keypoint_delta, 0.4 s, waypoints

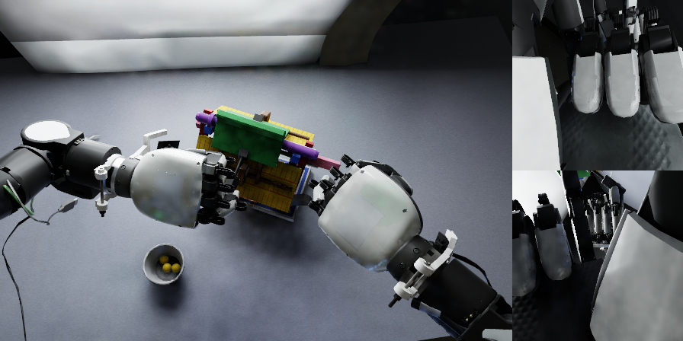R 136 539 179, -3 92 38, 69 30 -66, 91, tips 17 135 80, 20 18 93, 23 74 8, 40 72 -2, 58 70 -13. L -44 582 213, 49 86 -16, 80 -51 -32, 12, tips 34 -90 68, 36 -57 74, 15 -76 6, 30 -74 -6, 46 -72 -18. Camera 744, 0 92 40, 100 0 0

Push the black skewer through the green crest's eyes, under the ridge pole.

R500500500497498504504501497t500500500i500500500 L505501511489506505508494498t500500500m500500500
